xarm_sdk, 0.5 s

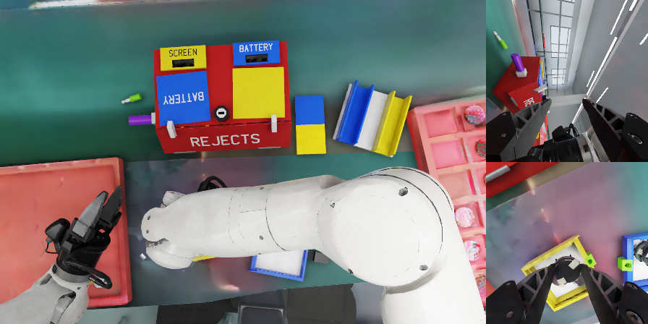R 244 126 54, -1 0 -100, -34 -94 1, 40. L 301 284 172, 84 -48 26, -22 13 97, 54. Camera 301 -1 868, 9 5 -99, 0 -100 -5
right.set_servo_cartesian([243.7, 126.2, 54.2, 179.7, 0.3, -20.2])
right.set_gripper_position(413)
left.set_servo_cartesian([301.1, 283.8, 171.9, 75.1, 0.0, 59.9])
left.set_gripper_position(562)

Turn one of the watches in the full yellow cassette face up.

right.set_servo_cartesian([245.3, 126.7, 44.2, 179.8, 0.1, -20.2])
right.set_gripper_position(266)
left.set_servo_cartesian([301.2, 283.9, 171.7, 75.1, -0.1, 59.9])
left.set_gripper_position(569)
